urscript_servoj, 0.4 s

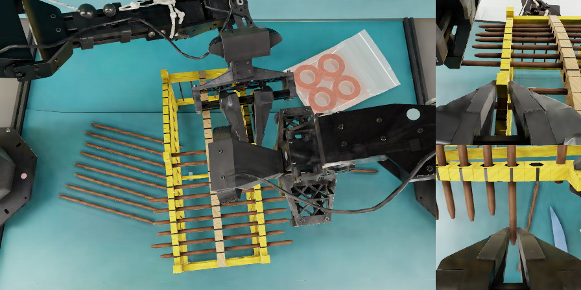R joints 6 3 12 -3 75 0, -22 -100 177, 7 1 -100, 99 11 7, 4. L joints 25 40 -20 -68 98 115, 21 -43 190, -94 -15 -31, -15 99 -2, 9. Camera -135 6 694, 29 1 -96, 0 -100 -1
servoj([0.1129, 0.0517, 0.2055, -0.0604, 1.3134, -0.0063]) # right
rq_move(237) # right
servoj([0.4282, 0.6918, -0.3537, -1.1840, 1.7113, 2.0053]) # left
rq_move(218) # left

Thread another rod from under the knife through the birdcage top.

servoj([0.1101, 0.0618, 0.1987, -0.0620, 1.3169, -0.0074]) # right
rq_move(255) # right
servoj([0.4268, 0.7021, -0.3493, -1.1616, 1.6975, 2.0127]) # left
rq_move(255) # left
